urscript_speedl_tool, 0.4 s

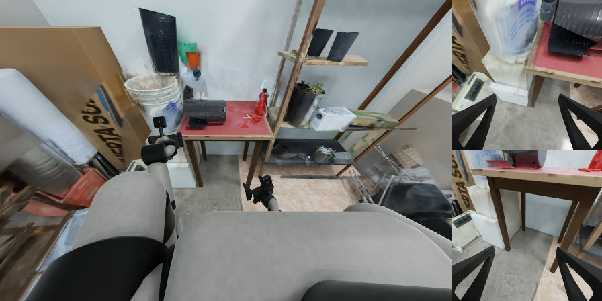R 134 554 323, -42 21 88, 90 0 43, 89. L -270 406 465, -21 49 85, 97 0 24, 89. Base. Camera 486, 0 72 69, 100 -1 0

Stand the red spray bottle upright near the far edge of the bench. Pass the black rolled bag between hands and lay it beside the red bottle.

speedl(in_tool([0.069, 0.000, -0.015, 0.00, 0.00, 0.00]), a=5) # right
rq_move(3) # right
speedl(in_tool([0.062, 0.000, -0.034, 0.00, 0.00, 0.00]), a=5) # left
rq_move(2) # left
set_base([0.000, 0.000, 0.000])
